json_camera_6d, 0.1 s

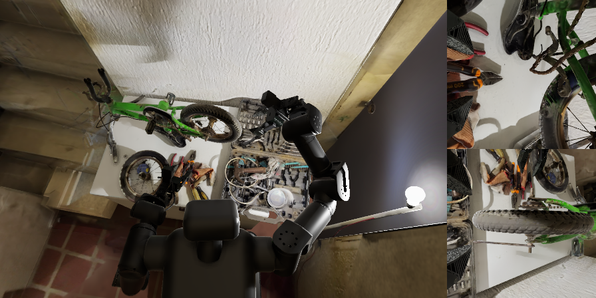R 126 -114 1083, -62 15 77, 26 -89 37, 70. L -213 96 1276, 24 -50 83, 96 22 -15, 58. Camera 1309, -1 -39 -92
{"right": {"position": [0.126, -0.114, 1.083], "rotation": [-0.744, -0.427, -0.514, 0.256, -0.892, 0.372], "gripper": 0.070}, "left": {"position": [-0.213, 0.096, 1.276], "rotation": [0.106, -0.838, -0.536, 0.965, 0.217, -0.148], "gripper": 0.058}}

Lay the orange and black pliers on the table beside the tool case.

{"right": {"position": [0.126, -0.114, 1.083], "rotation": [-0.744, -0.427, -0.513, 0.256, -0.892, 0.372], "gripper": 0.070}, "left": {"position": [-0.198, 0.086, 1.306], "rotation": [0.141, -0.876, -0.461, 0.956, 0.242, -0.167], "gripper": 0.057}}
